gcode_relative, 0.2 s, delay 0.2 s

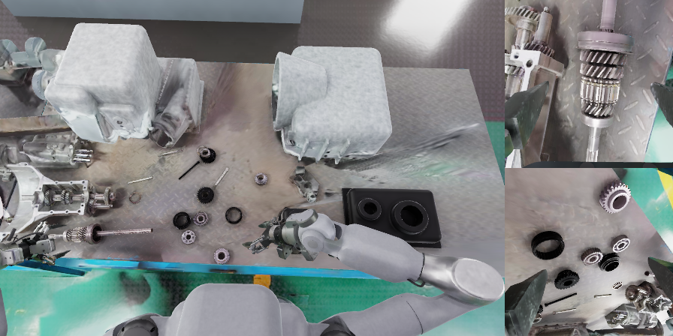R 301 -16 175, 12 59 -80, -78 55 29, 88. L 276 637 122, 44 -31 -84, -90 -20 -40, 88. Camera 77 -33 1231, 41 2 -91, 4 -100 -1

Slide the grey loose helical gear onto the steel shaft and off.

T1 G91 G1 X-13.8 Y27.9 Z-31.3 A-0.9 B-7.2 C14.4 S88.2
T2 G91 G1 X4.8 Y-2.4 Z-11.5 A0.3 B0.1 C-0.8 S88.2
